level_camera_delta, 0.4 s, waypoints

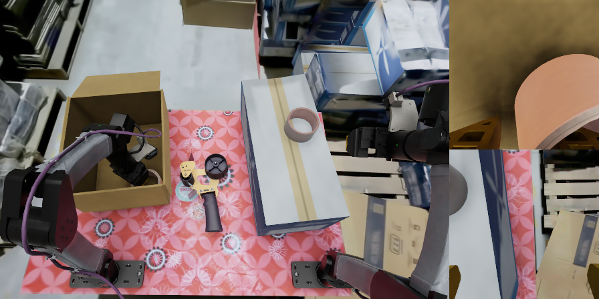R 359 547 276, 0 89 46, 100 2 -3, 93. L -257 817 284, 11 99 -10, 84 -15 -53, 29. Camera 850, 2 90 43, 100 -2 0

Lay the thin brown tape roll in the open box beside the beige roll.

L500498500501500500501
